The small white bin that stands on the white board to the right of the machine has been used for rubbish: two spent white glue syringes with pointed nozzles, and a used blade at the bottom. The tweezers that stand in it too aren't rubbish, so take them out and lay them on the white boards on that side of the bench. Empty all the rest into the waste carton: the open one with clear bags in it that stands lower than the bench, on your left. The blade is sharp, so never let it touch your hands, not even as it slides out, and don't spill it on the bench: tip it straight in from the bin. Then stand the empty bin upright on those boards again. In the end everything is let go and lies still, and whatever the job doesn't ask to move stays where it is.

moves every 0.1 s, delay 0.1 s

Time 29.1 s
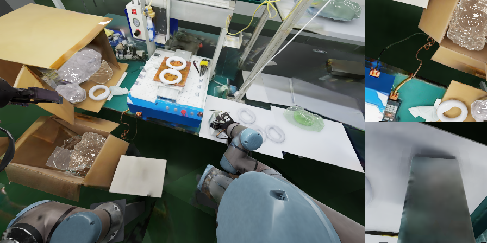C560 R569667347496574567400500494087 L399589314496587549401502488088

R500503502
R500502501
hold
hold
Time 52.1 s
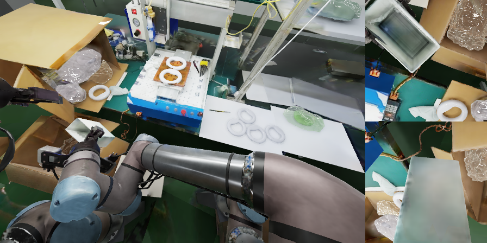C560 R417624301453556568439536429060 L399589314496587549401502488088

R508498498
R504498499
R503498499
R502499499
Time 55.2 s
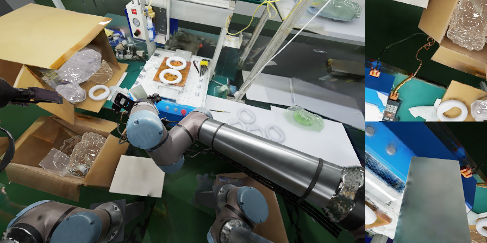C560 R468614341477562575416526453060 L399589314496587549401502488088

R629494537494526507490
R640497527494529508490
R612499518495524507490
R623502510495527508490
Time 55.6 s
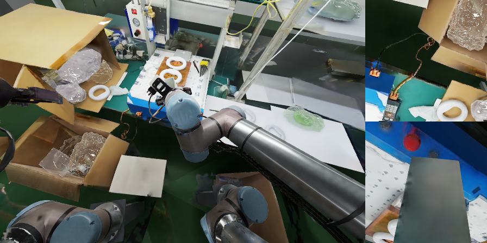C560 R503612352492565576405518474060 L399589314496587549401502488088

R625506501496528509490
R632509492496531510490
R603509490497525508490
R598511484498525508490
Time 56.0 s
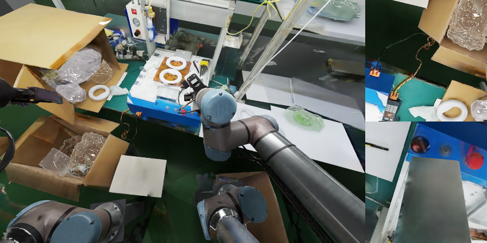C560 R533613352505567574401511497060 L399589314496587549401502488088

R589513479498524508490
R584515476498524508490
R576515475499522508490
R562514477499519507490
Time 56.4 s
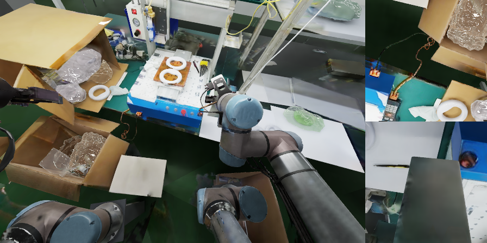C560 R554616347515568571401505516060 L399589314496587549401502488088

R545512482500514505490
R528508488500509504490
R515506493500505502490
R507503496500503501490
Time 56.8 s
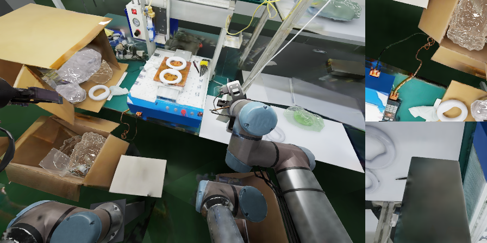C560 R564618343520569570404501527060 L399589314496587549401502488088

R503502498
hold
hold
hold
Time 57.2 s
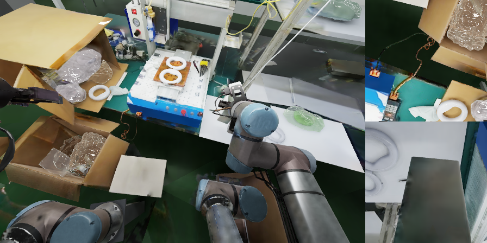C560 R565618343521569569404500529060 L399589314496587549401502488088

R500508503499498500490
R502527511497494500490
R505553520495489500490
R509580525493483500490
R511599525493479501490
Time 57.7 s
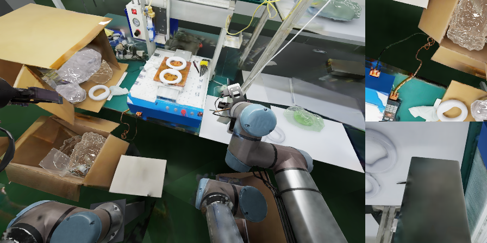C560 R566624345518570569403501525060 L399589314496587549401502488088

R511606519495476501490
R508602510497475502490
R505586502500477502490
R502564498501482501490
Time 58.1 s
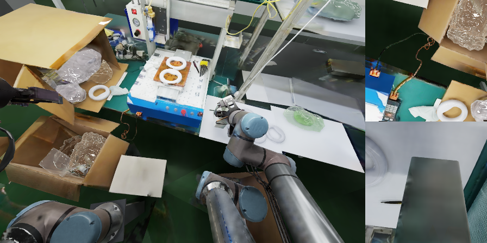C560 R569651350503574567400501504060 L399589314496587549401502488088

R500541497502488501490
R499523498501493501490
R499511499501496500490
R499505499
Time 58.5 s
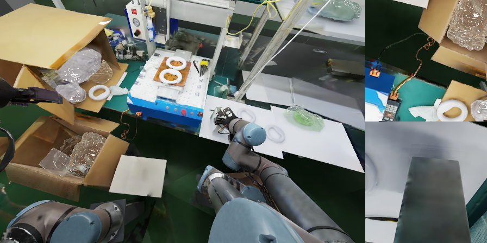C560 R569661350496573568400500494060 L399589314496587549401502488088

R499502500
hold
hold
hold
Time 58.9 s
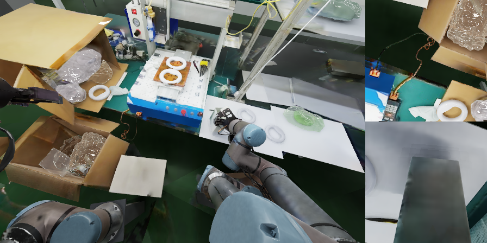C560 R569661349496573568400500493060 L399589314496587549401502488088

R500503500
R500505500
R500507500
R500508500
R500508500
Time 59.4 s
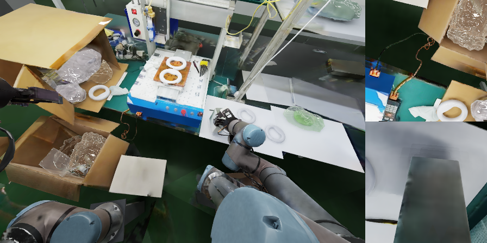C560 R569662349495573568400500493060 L399589314496587549401502488088

R500508500
R500507500
R500506500
R500505500
